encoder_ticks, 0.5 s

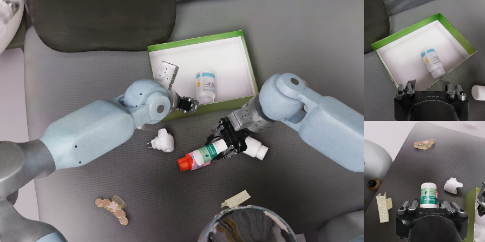R joints -12 44 -25 104 0 -27 -73, 409 -56 125, -3 48 -87, 95 27 12, 38. L joints -26 -60 73 -90 -116 36 -31, 568 -18 112, 36 -34 -87, -58 -81 8, 61. Camera -45 97 1477, 37 -7 -92, -17 -99 0
1915,2548,1762,3236,2046,1742,1214,38,1747,1367,2882,1019,732,2454,1699,61

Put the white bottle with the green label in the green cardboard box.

1989,2558,1727,3132,2083,1770,1209,28,1646,1469,3020,971,1013,2460,2069,61
